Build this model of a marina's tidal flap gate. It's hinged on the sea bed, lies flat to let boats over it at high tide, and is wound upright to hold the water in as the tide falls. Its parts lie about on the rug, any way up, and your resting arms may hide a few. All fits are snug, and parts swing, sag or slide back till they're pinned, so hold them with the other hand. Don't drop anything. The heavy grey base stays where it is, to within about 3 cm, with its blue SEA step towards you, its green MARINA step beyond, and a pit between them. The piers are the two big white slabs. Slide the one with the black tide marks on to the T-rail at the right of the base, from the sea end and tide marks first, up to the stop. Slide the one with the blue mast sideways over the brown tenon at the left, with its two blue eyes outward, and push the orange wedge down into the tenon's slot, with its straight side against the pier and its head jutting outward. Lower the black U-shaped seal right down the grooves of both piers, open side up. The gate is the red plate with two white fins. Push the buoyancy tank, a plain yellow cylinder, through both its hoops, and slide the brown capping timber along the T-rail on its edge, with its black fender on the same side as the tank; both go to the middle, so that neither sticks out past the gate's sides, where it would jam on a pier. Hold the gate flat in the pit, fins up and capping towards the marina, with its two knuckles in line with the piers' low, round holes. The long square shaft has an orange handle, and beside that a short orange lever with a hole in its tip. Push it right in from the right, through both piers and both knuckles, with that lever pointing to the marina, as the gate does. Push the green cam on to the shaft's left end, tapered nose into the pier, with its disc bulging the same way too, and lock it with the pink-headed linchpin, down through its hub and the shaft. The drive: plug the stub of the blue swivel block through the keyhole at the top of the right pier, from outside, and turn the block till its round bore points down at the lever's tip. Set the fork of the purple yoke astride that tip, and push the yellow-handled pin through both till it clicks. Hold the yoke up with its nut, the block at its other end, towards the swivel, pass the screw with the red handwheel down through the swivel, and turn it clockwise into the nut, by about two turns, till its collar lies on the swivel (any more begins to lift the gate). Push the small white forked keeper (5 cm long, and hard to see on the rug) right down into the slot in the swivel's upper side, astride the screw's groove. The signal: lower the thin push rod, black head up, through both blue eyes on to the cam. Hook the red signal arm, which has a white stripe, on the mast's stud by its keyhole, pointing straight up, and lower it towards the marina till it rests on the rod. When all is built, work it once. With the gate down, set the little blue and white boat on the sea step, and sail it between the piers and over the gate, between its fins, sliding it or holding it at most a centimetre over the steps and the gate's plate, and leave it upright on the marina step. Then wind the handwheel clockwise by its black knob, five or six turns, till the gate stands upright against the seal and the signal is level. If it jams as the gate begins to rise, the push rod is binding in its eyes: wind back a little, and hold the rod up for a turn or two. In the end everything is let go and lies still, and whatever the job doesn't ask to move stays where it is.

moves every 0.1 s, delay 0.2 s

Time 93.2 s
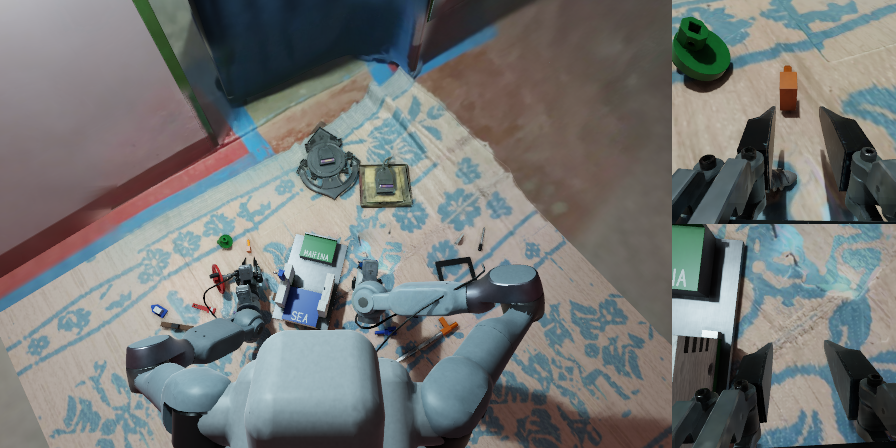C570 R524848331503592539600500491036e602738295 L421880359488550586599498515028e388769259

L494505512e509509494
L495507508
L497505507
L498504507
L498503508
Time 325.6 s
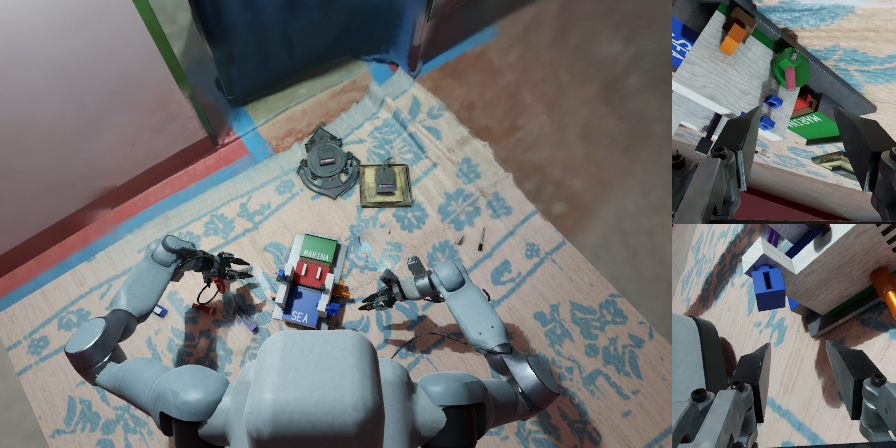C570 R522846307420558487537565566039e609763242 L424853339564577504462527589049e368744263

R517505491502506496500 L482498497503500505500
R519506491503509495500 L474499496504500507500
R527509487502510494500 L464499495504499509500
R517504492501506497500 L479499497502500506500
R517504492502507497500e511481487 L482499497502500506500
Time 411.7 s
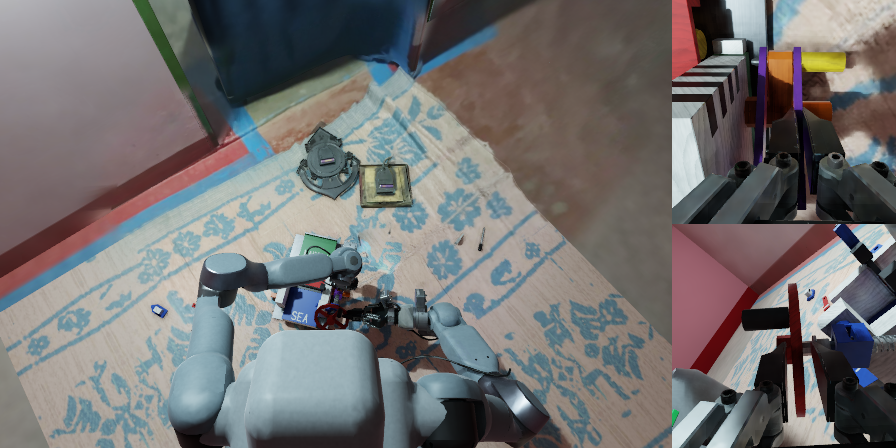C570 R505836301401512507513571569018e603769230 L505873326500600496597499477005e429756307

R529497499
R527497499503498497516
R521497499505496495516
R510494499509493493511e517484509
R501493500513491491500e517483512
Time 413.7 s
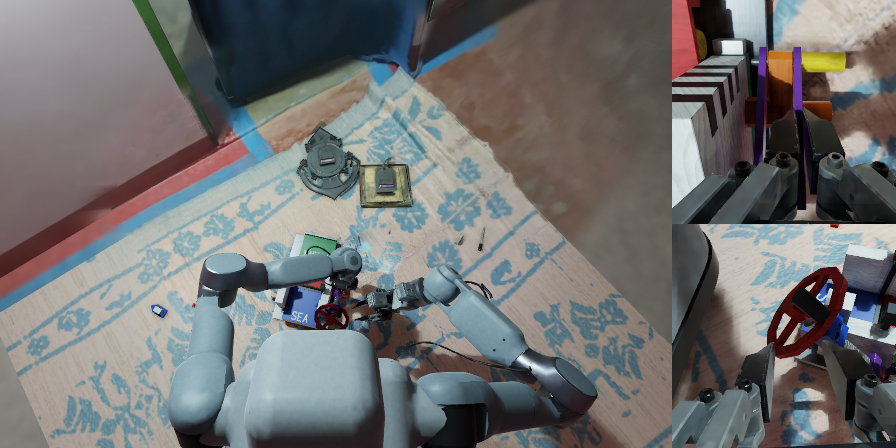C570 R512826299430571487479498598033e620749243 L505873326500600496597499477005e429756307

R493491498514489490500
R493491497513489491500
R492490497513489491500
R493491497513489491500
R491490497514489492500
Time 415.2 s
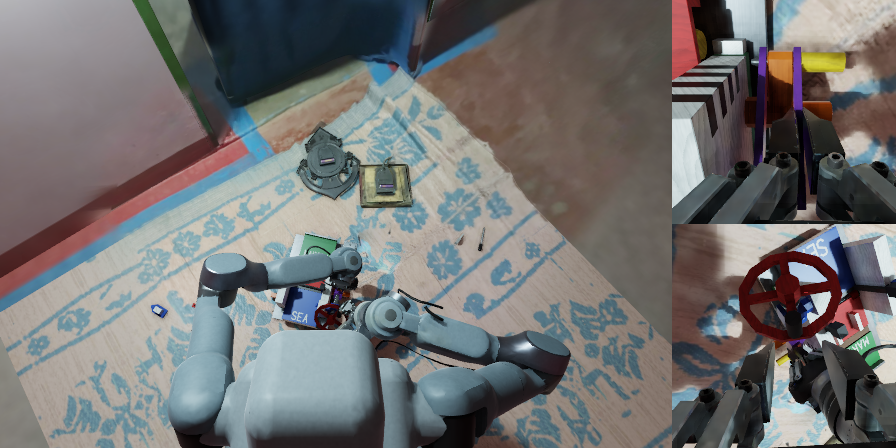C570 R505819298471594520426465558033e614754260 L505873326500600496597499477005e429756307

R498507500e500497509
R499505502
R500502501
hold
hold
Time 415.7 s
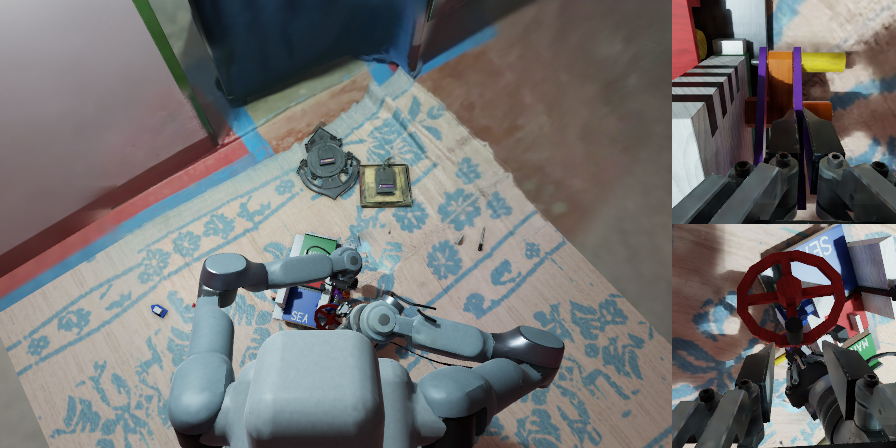C570 R504821298472594520424465556033e612755262 L505873326500600496597499477005e429756307

hold
R499505501
R498511502
R497515501
R497514500
R497512500
R498508500
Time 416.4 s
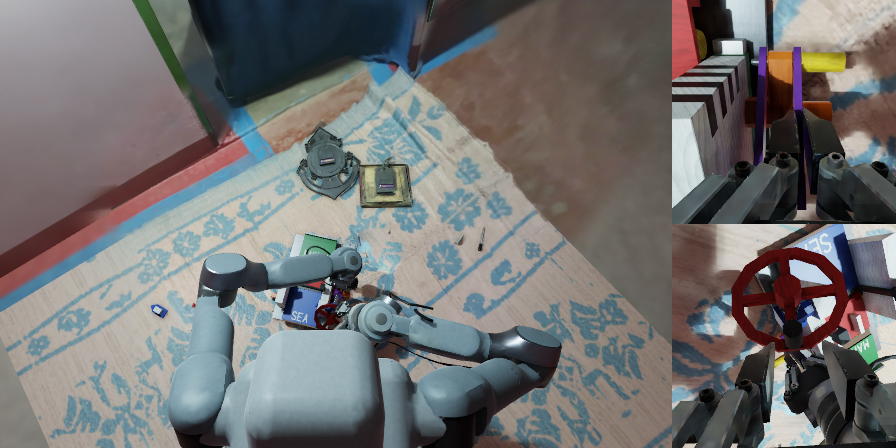C570 R503826299472594521425465556033e611756262 L505873326500600496597499477005e429756307

R499507500
R498507501
R498508501
R499505500
R499505500
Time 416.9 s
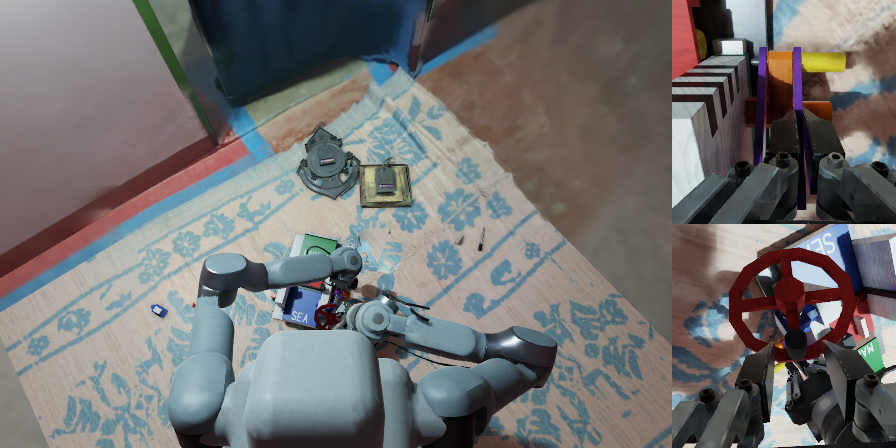C570 R502829300472594521425465556033e610758262 L505873326500600496597499477005e429756307

R498505500
R499504500
R500502499
R500501499500500500467
R500501499500500500467
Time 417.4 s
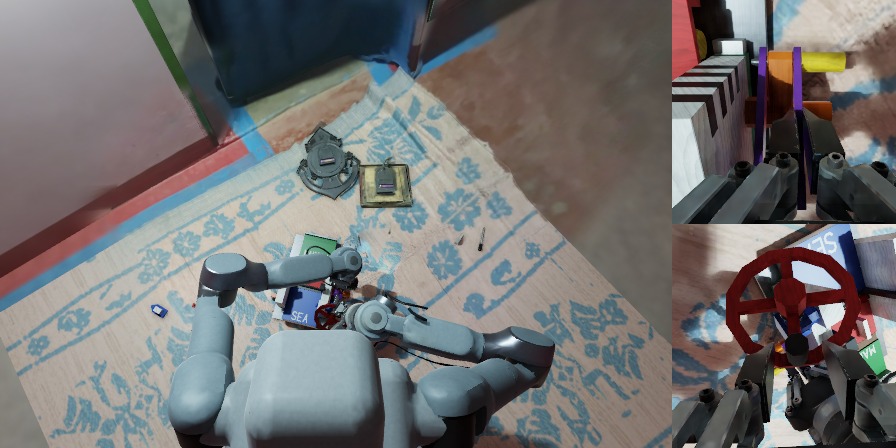C570 R501831300472594521425465556033e609758262 L505873326500600496597499477005e429756307

R500500499500500500479
R500500499500500500487
R500500499500500500487
R500500499500500500487
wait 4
R507505494
R514509488
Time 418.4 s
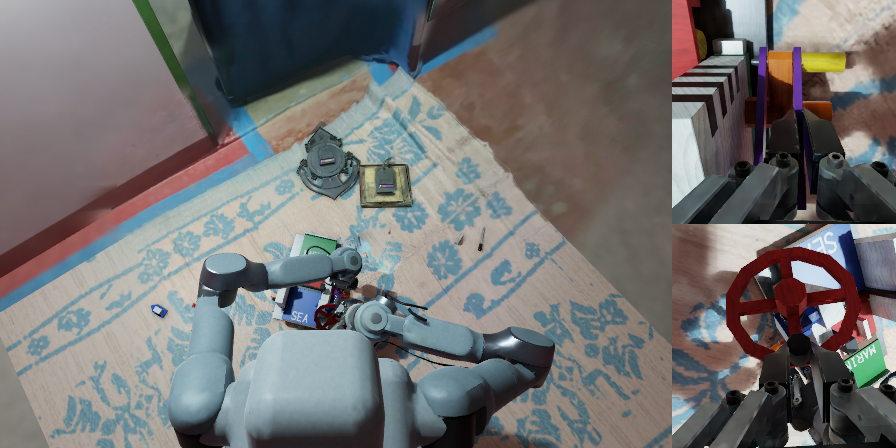C570 R502831300472594521425465556014e611758260 L505873326500600496597499477005e429756307

R514515481
R509518480
R501519479
R496521480
R488520483
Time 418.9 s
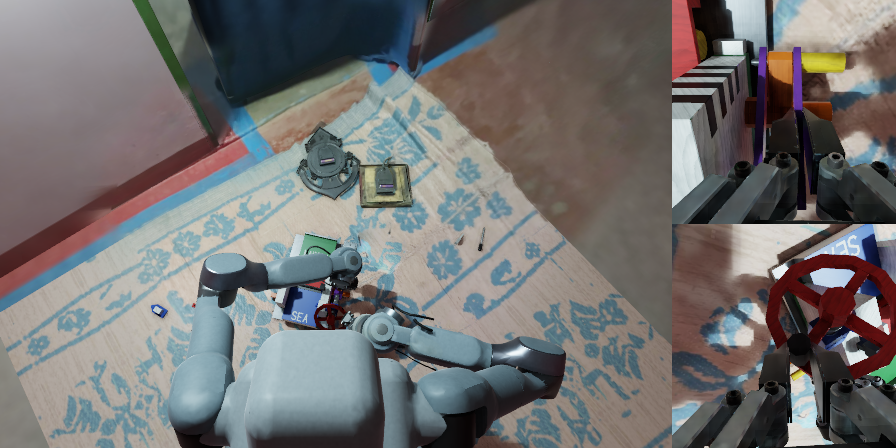C570 R506839291472594521425465556014e612758255 L505873326500600496597499477005e429755307

R484519486e486519489 Le502495504
R479515491e481523490 Le502495504
R476513495
R475508502
R475505505
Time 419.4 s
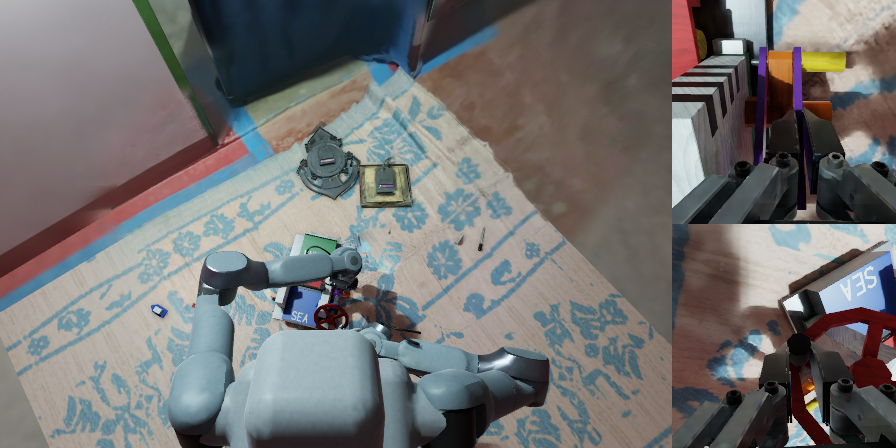C570 R497846286472594521425465556014e606765252 L505873326500600496597499477005e429755308

R475500510e476519502
R477497514e476518503
R481492518 L500500500500500500514
R484489520 L500500500500500500509
R489485523 L500497500500500500506
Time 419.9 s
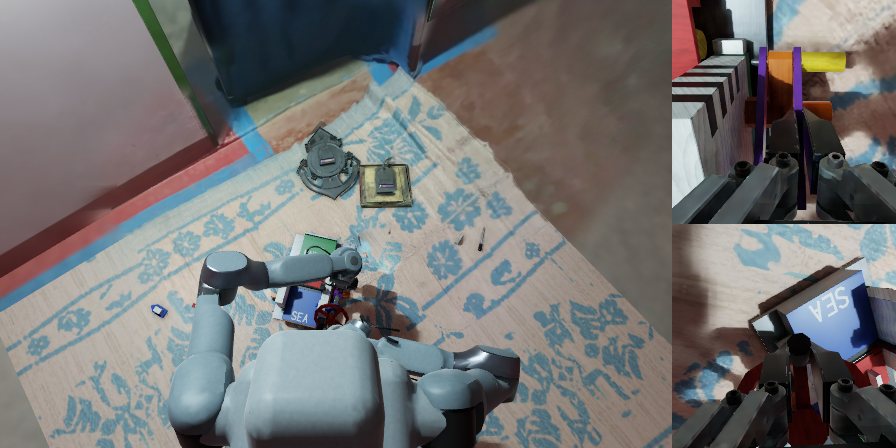C570 R486846290472594521425466556014e595773255 L505873326500600496597499477006e429754308

R494483524 L500493501
R502481523 L500486501
R507480523 L501481501
R514481520 L502477501
R519483518 L502476501
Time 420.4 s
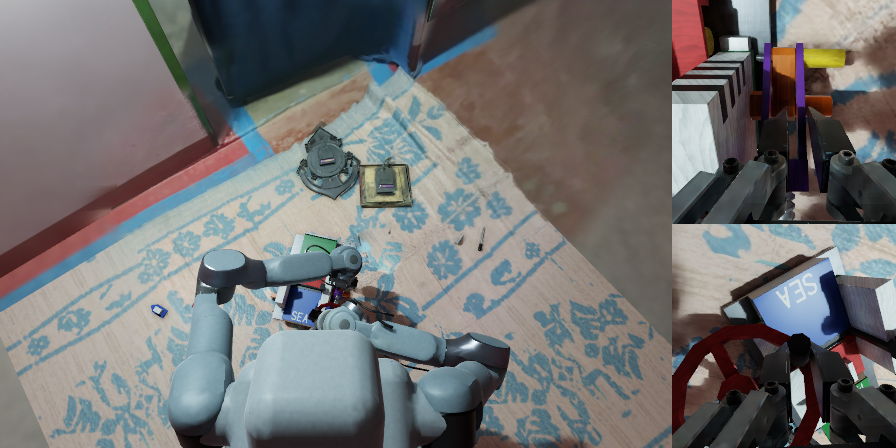C570 R484837300472594520424466556014e593773261 L504867326499600496597500477013e427752309

R524487513 L502477502
R527490510e527478504 L502478501
R529495504e529476500 L502483501
R530499500 L502488501
R528505493 L501495500
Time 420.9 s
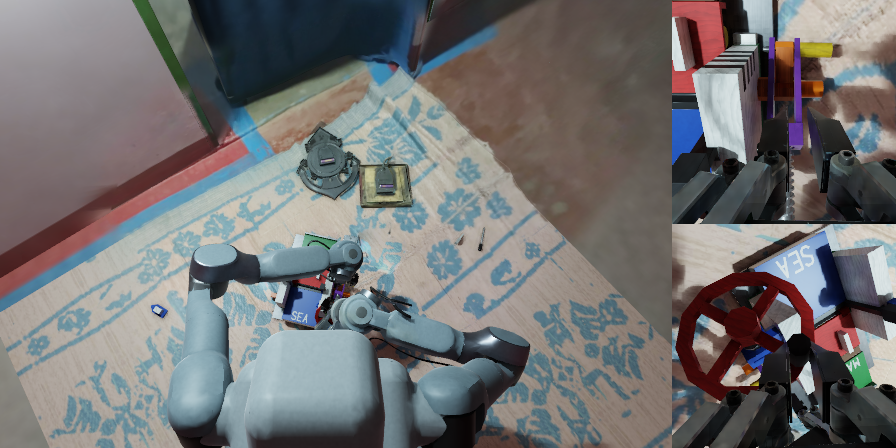C570 R495831304471593521425464555014e603765261 L505858327500600496597499477013e425748311

R527509489
R522515484 Le502494504
R519519481 Le502493504
R510521480
R505523480
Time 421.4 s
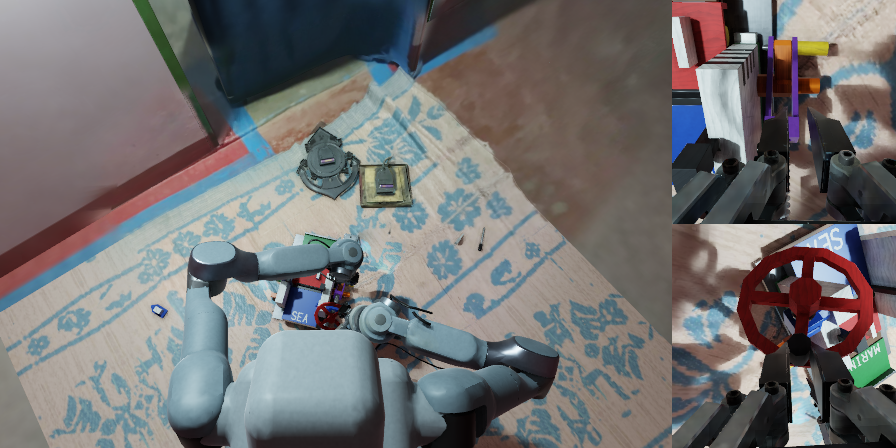C570 R506836297472594521425465555014e611759254 L505857327500600496597500477013e424747312

R496521484
R492521485
R485519488
R482517491
R478513496
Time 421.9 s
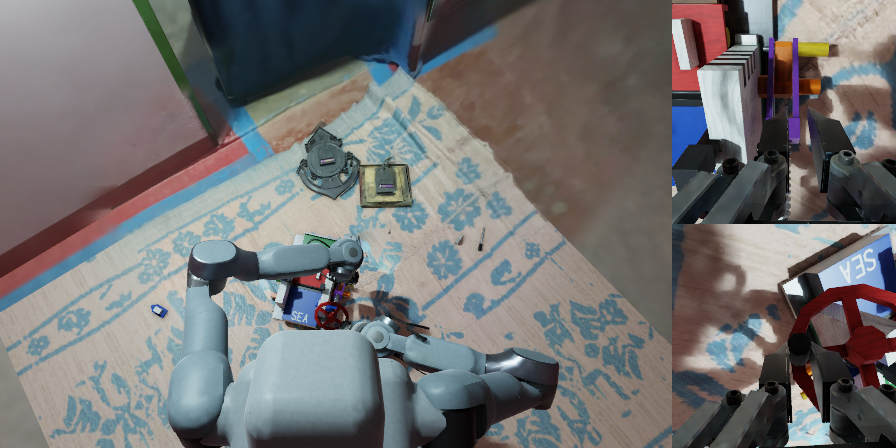C570 R501846288472594521425465556014e609762251 L505857327500600496597499477013e424746313

R476511500
R486506501
R489503504e488511498
R487502506e485512498
R485501506
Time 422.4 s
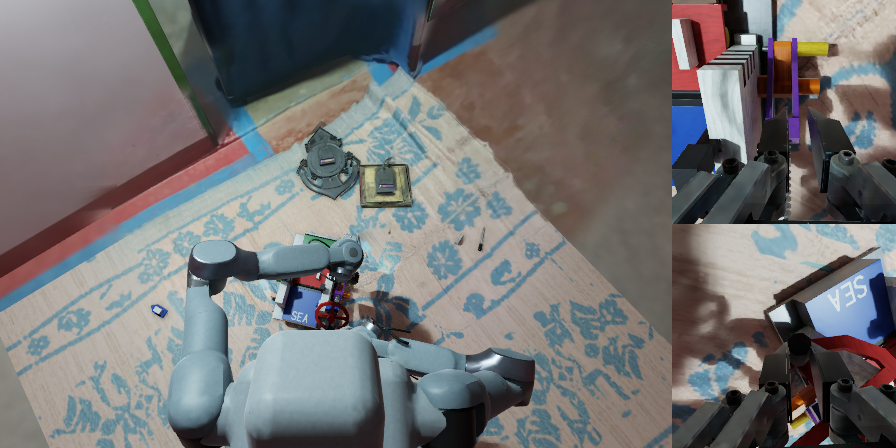C570 R493849288472594521424465555014e601769252 L505857327500600496597499477013e424746313

R493501504
R496500504
R496500505
R495499506
R495499506
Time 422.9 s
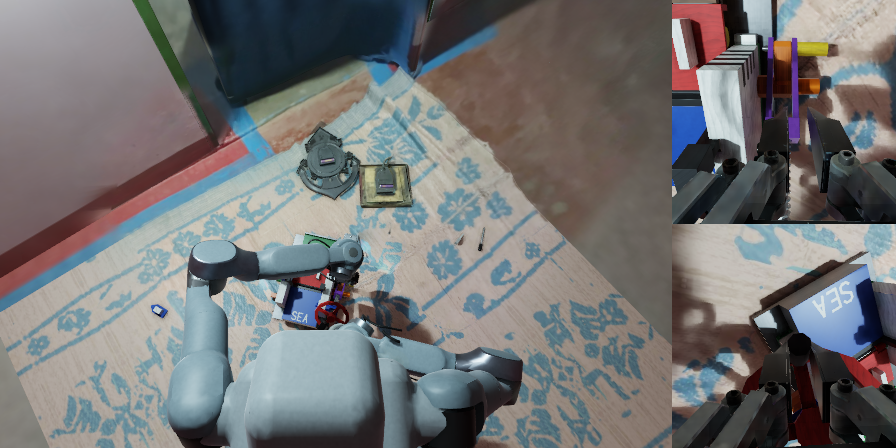C570 R488848290472594521425465556014e596773252 L505857327500600496597499477013e424746313

R495498506
R495498507
R496498506
R498499504e497502498
R500500503
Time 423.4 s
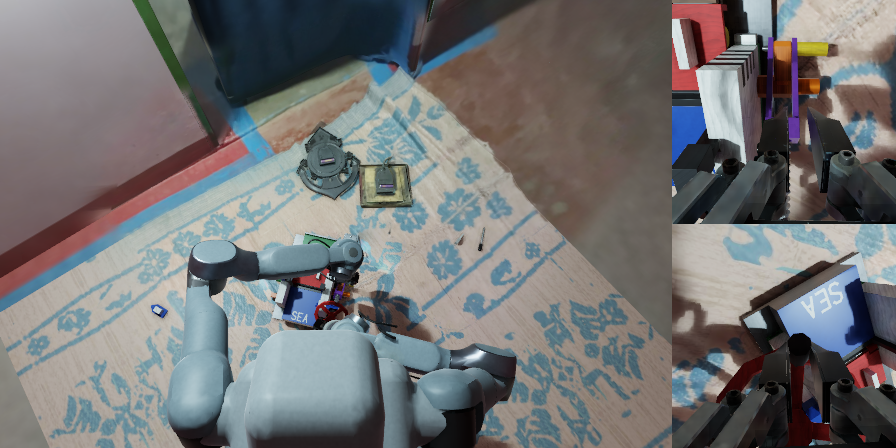C570 R485847292472594521425465556014e594774254 L505857327500600496597499477013e424746313

R500501502
R500501502
R500501502
R500501502
R500501502
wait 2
R496495510
R490489518
R492482525
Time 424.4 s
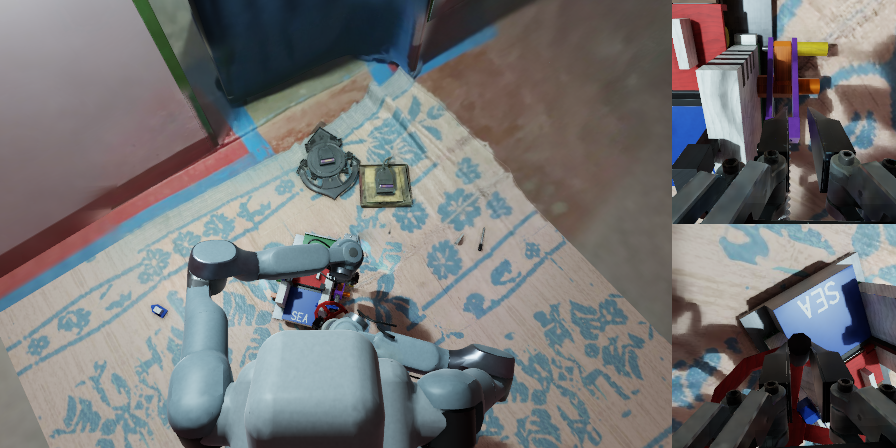C570 R485846293472594520424466556014e592775255 L505857327500600496597499477013e424746313

R498481525
R507480524
R512480522
R519482518e519483514
R522485515e524479512
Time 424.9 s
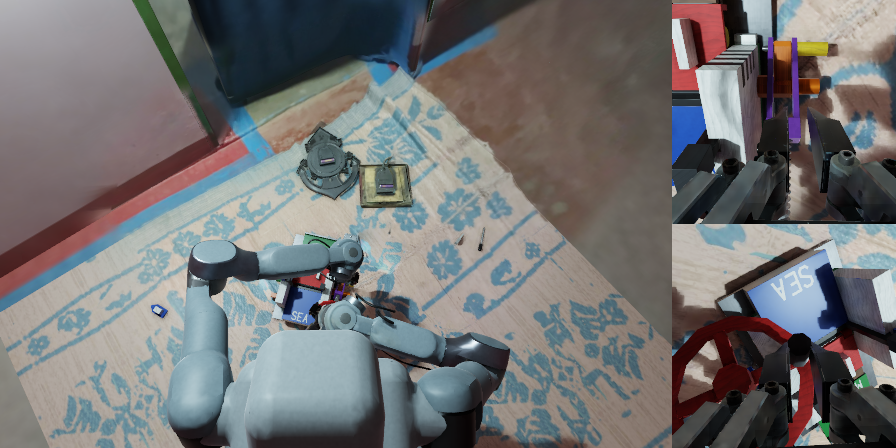C570 R486837303472594520425466556014e593773261 L505857327500600496597499477013e424746313

R526489510
R528493505
R530498500
R529502495
R527508490e525480487
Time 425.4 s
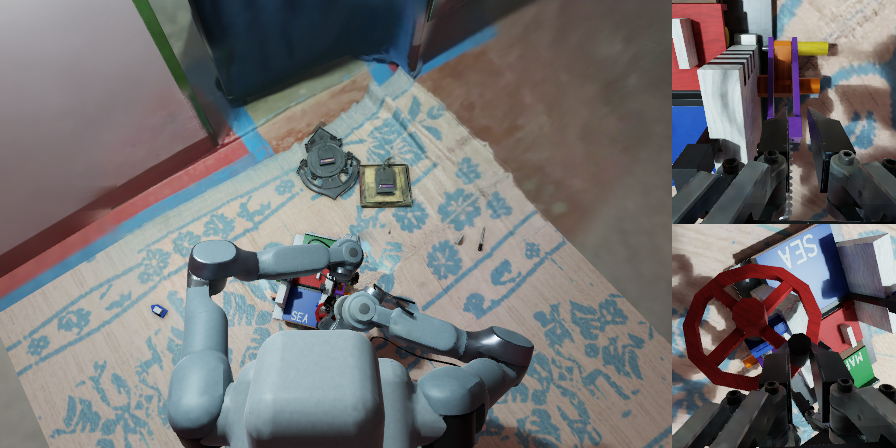C570 R497833305471593521425464555014e604764261 L505857327500600496597499477013e424746313

R525513486e522481487
R520519481
R516524476
R508528474
R500500500500500500490
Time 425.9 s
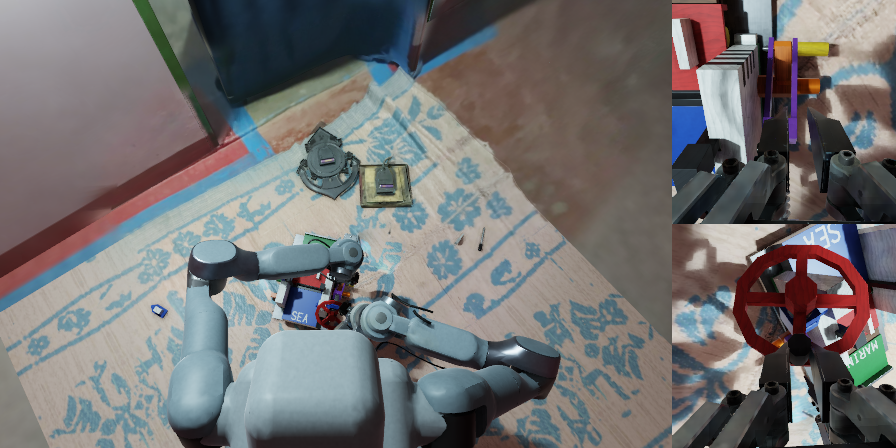C570 R505836301470593524425462555014e611758256 L505857327500600496597499477013e424746313

R500500500500500500490
R502494508
R502499500
R501497503
R500498502
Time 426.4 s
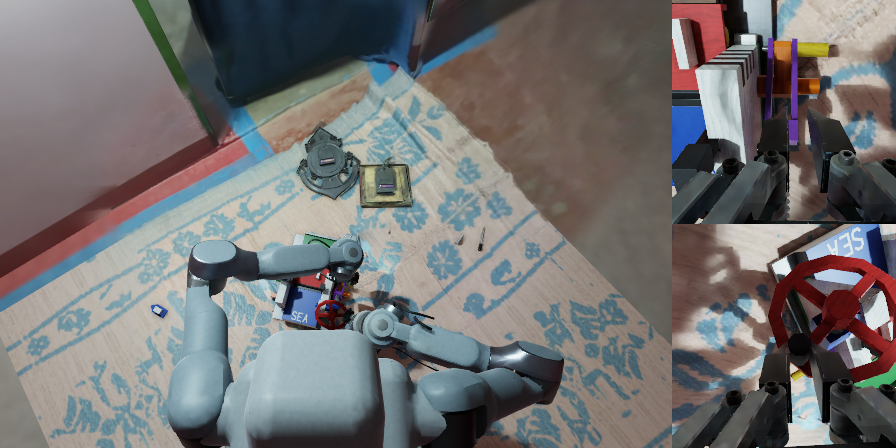C570 R507839297472594521424465555014e613758253 L505857327500600496597499477013e424746313

R500498502
R500498502
R500501500
R499503497
R499504496
R499505495
R499505496
R499504496
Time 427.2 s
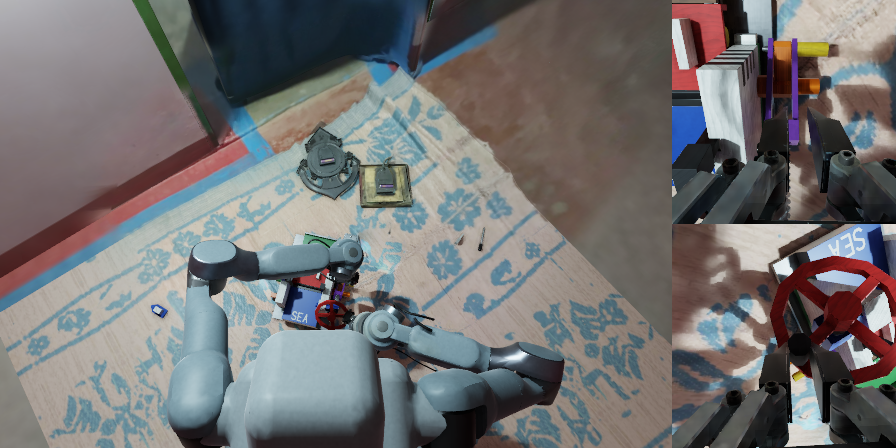C570 R507840296472594522425465555014e613758253 L505857327500600496597499477013e424746313

R499504497
R498505496
R498505497
R497505497
R497505497
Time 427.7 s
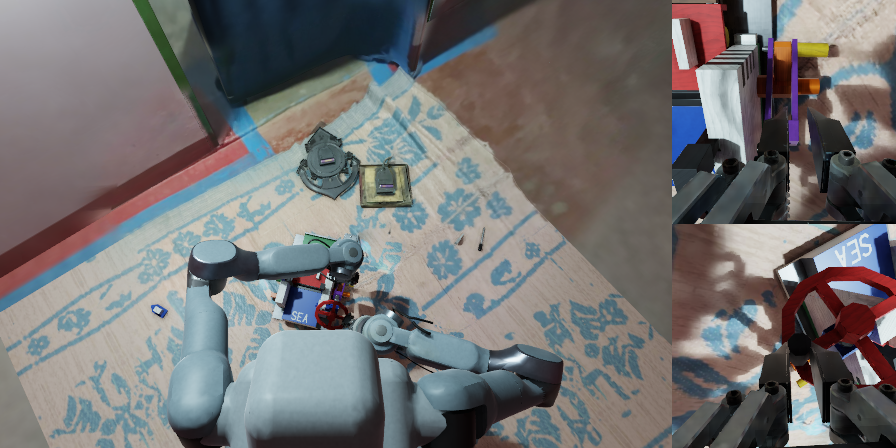C570 R506842294472594521424465555014e612758252 L505857327500600496597499477013e424746313

R497504498
R497503498
R496504498
R496503499
R496503499
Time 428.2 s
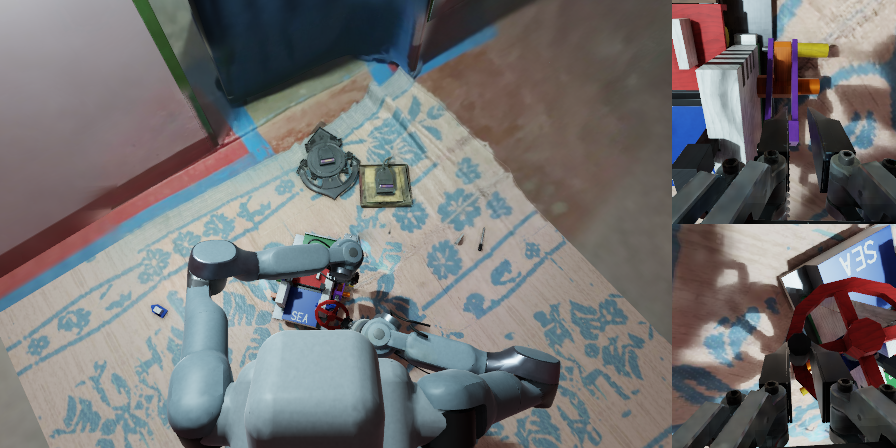C570 R505844292472594521424465555014e611760251 L505857327500600496597499477013e424746313

R495504498
R496503499
R496503499
R495503499
R495503499
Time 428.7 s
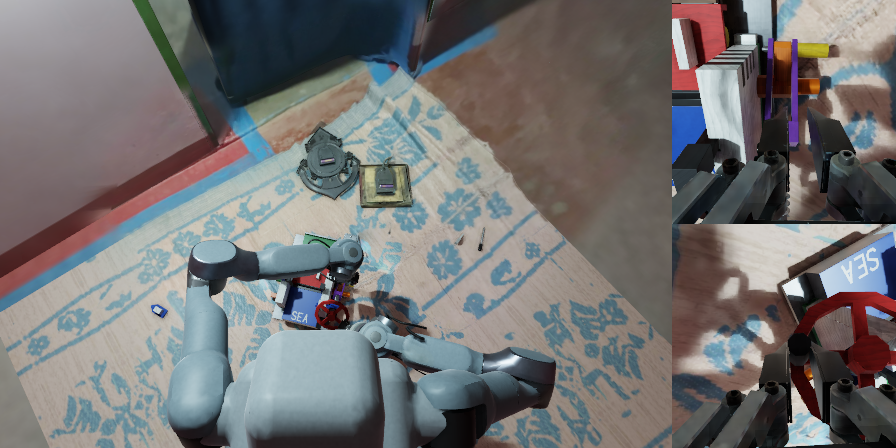C570 R503846290472594521424465555014e610762250 L505857327500600496597499477013e424746313

R497501501e497505495
Re498503495
hold
hold
hold
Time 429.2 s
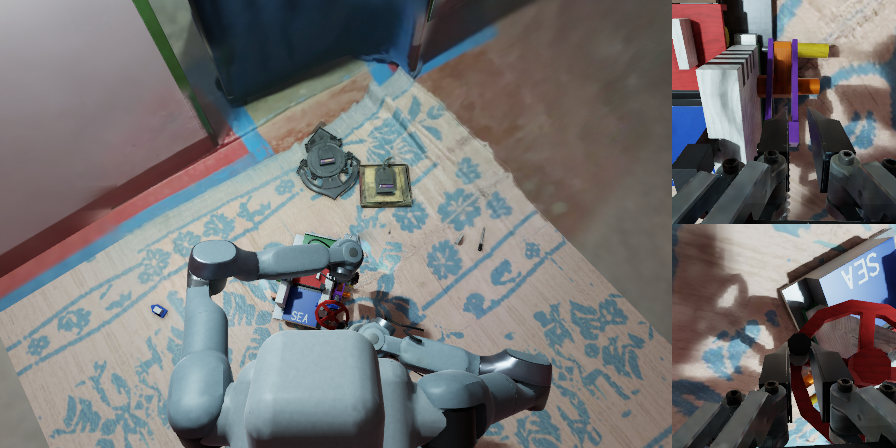C570 R502847290472594521424465555014e609763250 L505857327500600496597499477013e423745313

hold
R500500501500500500514 L496492500
R500500501500500500512 L492485499
R501496500500500500510 L487476501
R502493498 L484470500
R503492498 L486471500
R506484496 L478471498
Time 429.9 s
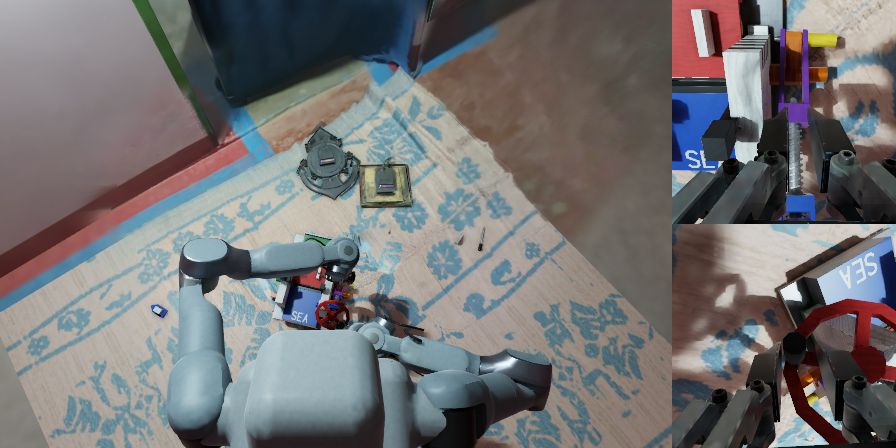C570 R502845290472594521424465555025e610762249 L500848326500600496597499477013e417742313

R508475494 L467469496
R509475496 L463476497
R509480498e509491493 L467485496
R511484499501500499500e507492493 L468490495e472481492
R516492505501501498511 L468487496e472478492
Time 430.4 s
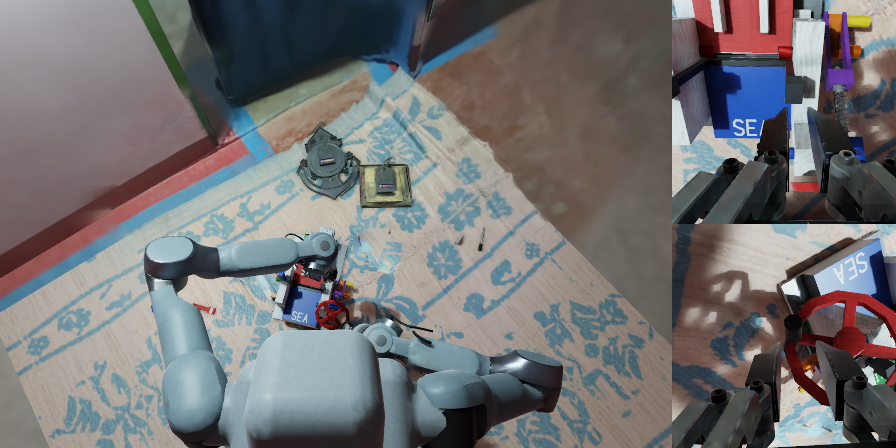C570 R506836289472594522424465555025e613758249 L485836324500600496597499477013e402733310

R522499513501501497511 L468483496
R523503515501501496508 L473485497
R524507518501502496500 L483489497
R527510519501502496500 L489491498
R530512523501502495500 L490491498e493484499
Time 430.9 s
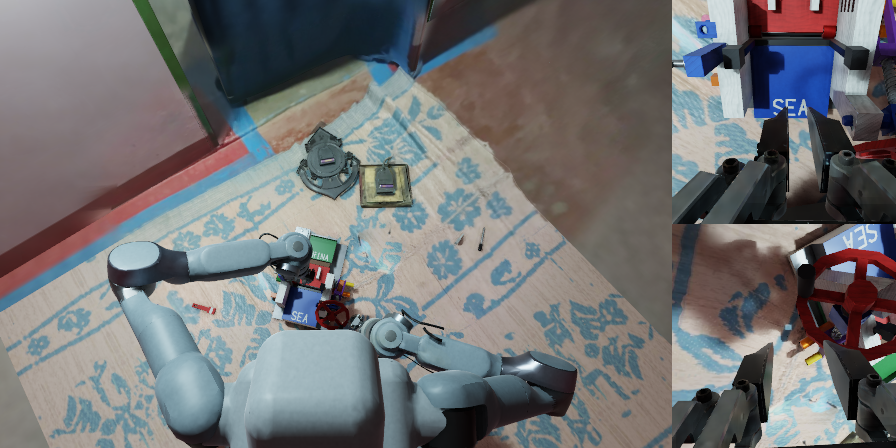C570 R515835294477594524424467556036e617753248 L471830323500600496597499477013e390725305

R519508513500501496500 L493495500e497484502
R519507514501501497500 L496498501
R524510517501501496500
R531512523501502495500
R518507514500501497500
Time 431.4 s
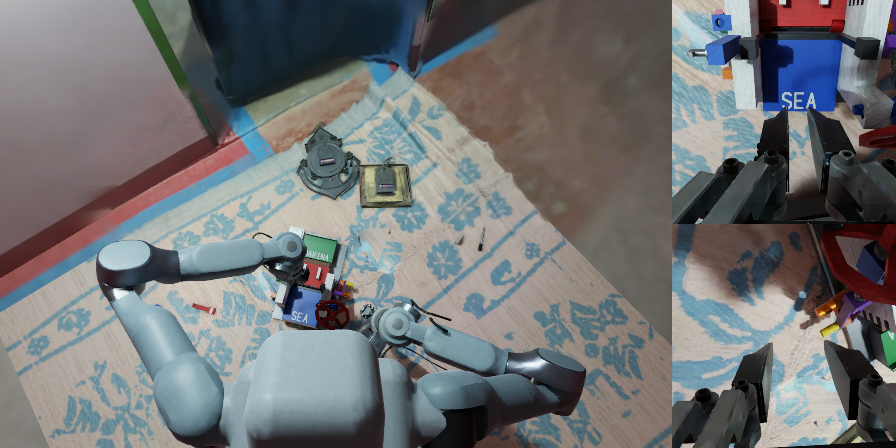C570 R527840303484595526423471557036e619750249 L468828322500600496597499477013e387720305

R520508514501501496500 Le502493503
R524510517501501496500 Le503492504
R530512522501502495500
R520507514501501497500
R518507513501501497500
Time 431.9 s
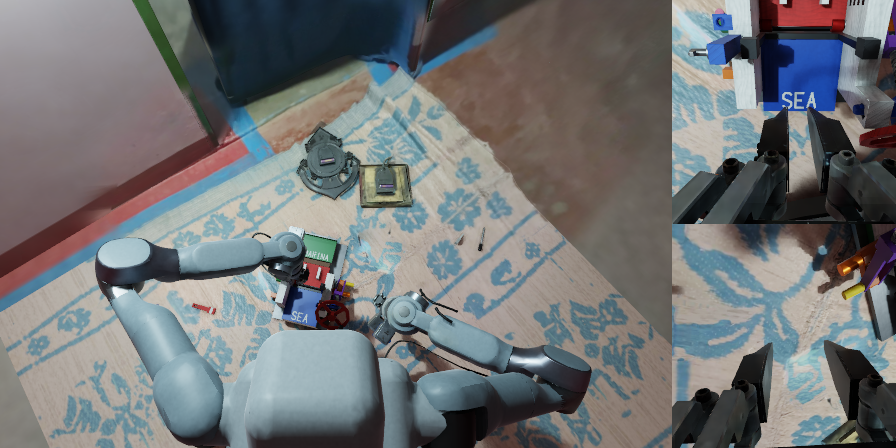C570 R539844313491596528422475558036e621747250 L468828322500600496597499477013e387719305

R524510517500501496500
R530512522501502495500
R519507514501502497500
R519508513501501497500
R524510518501501496500 Le502495503
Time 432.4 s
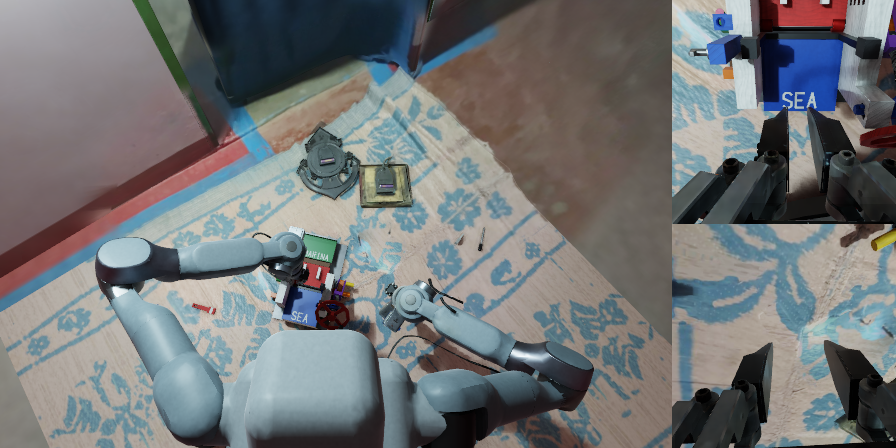C570 R548848320496595530422479559036e621746251 L468828322500600496597499477013e388718306

R531512522501502495500 Le502495503
R519507514501501497500
R519507514501501497500e498504499
R523509518501501496500e497506501
R530512521501502495500
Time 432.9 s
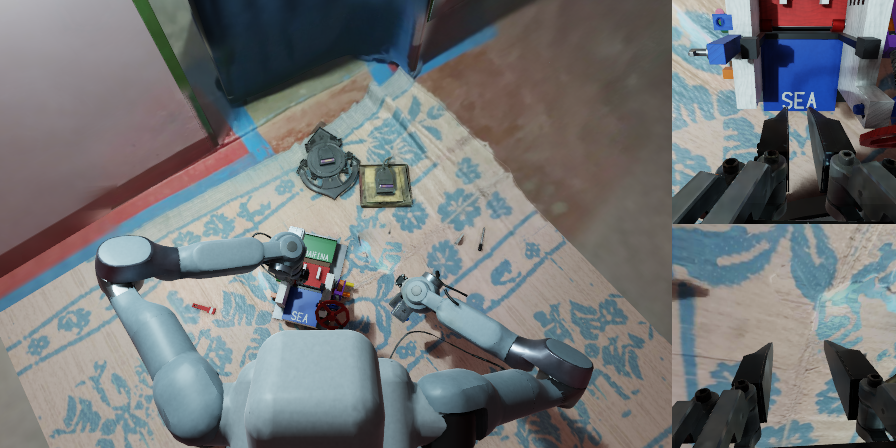C570 R558852329502595532421482559036e620747252 L468828322500600496597499477013e388717306

R519508512500502497500
R519507514500502497500
R523510518501501497500
R530511522502502495500
R520507512500501496500
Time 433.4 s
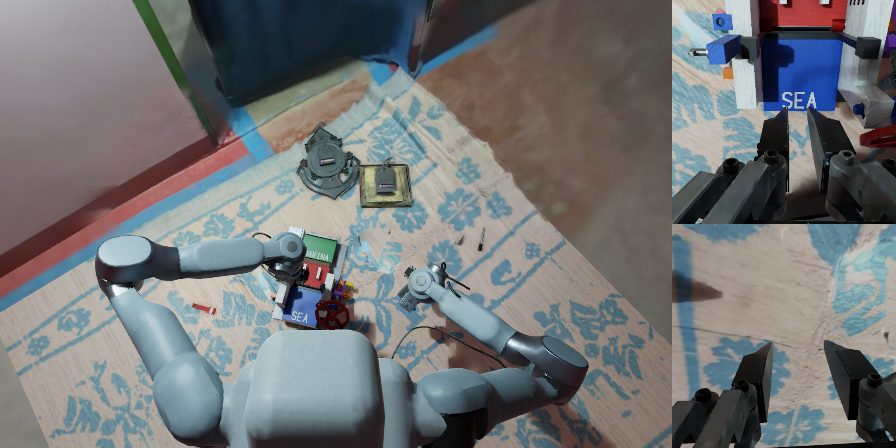C570 R568857338508594533422486561036e619749254 L468828322500600496597499477013e388717306

R517507512500501497500
R524510517501501497500
R530513521501502495500
R520508512500502496500
R517508511500501497500
